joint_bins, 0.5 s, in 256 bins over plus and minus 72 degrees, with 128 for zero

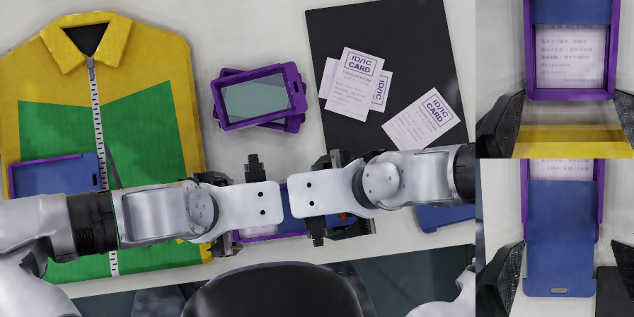R joints -83 -65 121 -24 51 16 6, 172 -96 26, 1 42 -91, 100 0 1, 68. L joints -63 40 -81 -24 -51 61 -6, 170 9 18, 0 -35 -94, -100 1 0, 66. Camera 93 17 987, 15 -2 -99, -14 -99 0

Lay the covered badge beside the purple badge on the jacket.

133 108 136 142 107 104 145 113 128 128 128 128 128 128 128 160
